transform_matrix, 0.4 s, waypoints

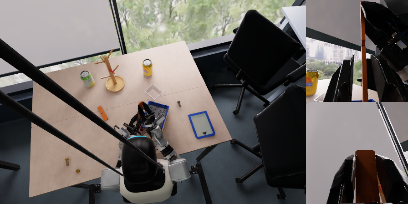R 302 -12 265, 63 32 71, 65 -71 -26, 25. L 280 11 189, 62 -52 59, -70 -71 11, 22. Camera -87 -39 1041, 46 -3 -89, -11 -99 -2
right matrix: -0.420 0.653 0.630 0.302 -0.624 -0.712 0.321 -0.012 0.658 -0.258 0.707 0.265; gripper: 0.025
left matrix: -0.360 -0.698 0.619 0.280 0.484 -0.707 -0.515 0.011 0.797 0.114 0.593 0.189; gripper: 0.022

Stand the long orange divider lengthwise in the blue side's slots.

right matrix: -0.419 0.654 0.630 0.302 -0.625 -0.711 0.322 -0.012 0.659 -0.258 0.707 0.265; gripper: 0.000
left matrix: -0.352 -0.698 0.623 0.281 0.474 -0.707 -0.525 0.009 0.807 0.110 0.580 0.191; gripper: 0.018
